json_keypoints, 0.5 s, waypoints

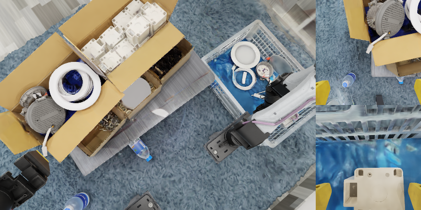R -65 -473 86, -54 1 -84, 4 100 -1, 87. L 276 275 560, 47 1 -88, -1 -100 -2, 94. Camera 148 -3 996, 15 -11 -98, -61 -79 0
{"right": {"points": [-0.4, -474.5, 187.4, -67.1, -527.0, 87.1, -63.3, -419.8, 85.8]}, "left": {"points": [220.4, 273.1, 666.3, 276.1, 217.5, 559.1, 276.7, 331.9, 561.2]}}

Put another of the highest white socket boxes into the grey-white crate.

{"right": {"points": [40.9, -473.0, 310.5, -16.2, -535.6, 209.8, -30.1, -428.8, 209.0]}}
